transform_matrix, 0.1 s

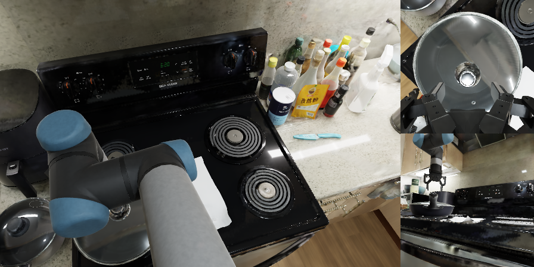R 481 99 229, 1 0 -100, 67 -74 0, 70. Camera 159 5 847, 54 -26 -80, -42 -91 1
matrix: 0.744 0.668 0.005 0.481 0.668 -0.744 0.005 0.099 0.007 0.000 -1.000 0.229; gripper: 0.070

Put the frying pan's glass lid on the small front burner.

matrix: 0.744 0.668 0.004 0.480 0.668 -0.744 0.005 0.098 0.006 -0.001 -1.000 0.190; gripper: 0.058
